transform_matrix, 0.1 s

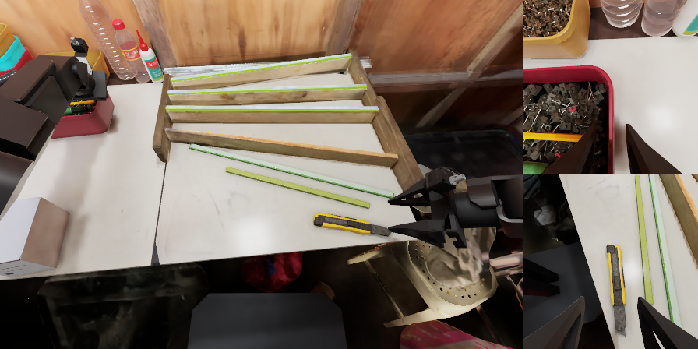R 379 -226 127, 19 69 -70, 96 -27 -1, 53. L 759 484 87, 54 21 -81, 15 -98 -15, 29. Base. Camera 219 25 535, 52 0 -85, 0 -100 0
right matrix: 0.196 0.963 0.186 0.379 0.676 -0.270 0.686 -0.226 0.710 -0.009 -0.704 0.127; gripper: 0.053
left matrix: 0.828 0.145 0.542 0.759 0.037 -0.978 0.206 0.484 0.560 -0.151 -0.815 0.087; gripper: 0.029
base: 0.000 0.000 0.000

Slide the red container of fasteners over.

right matrix: 0.195 0.962 0.193 0.375 0.676 -0.274 0.684 -0.227 0.710 -0.003 -0.704 0.139; gripper: 0.054
left matrix: 0.828 0.146 0.541 0.760 0.038 -0.978 0.206 0.484 0.559 -0.150 -0.815 0.084; gripper: 0.030
base: 0.000 0.000 -0.001
